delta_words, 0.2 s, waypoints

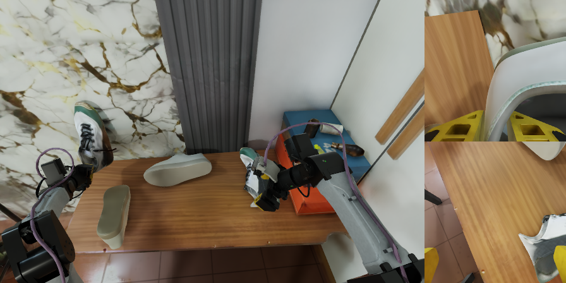R 149 605 371, -57 79 21, 38 3 93, 94. L -521 732 540, 0 57 82, 18 -81 56, 17. Camera 872, -1 72 69, 100 2 0

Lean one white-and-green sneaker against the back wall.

R left 1 down 2 away 1 tipaway 0 close 1 L left 10 down 50 near 13 tipnear 7 ccw 3 tipleft 1 close 17
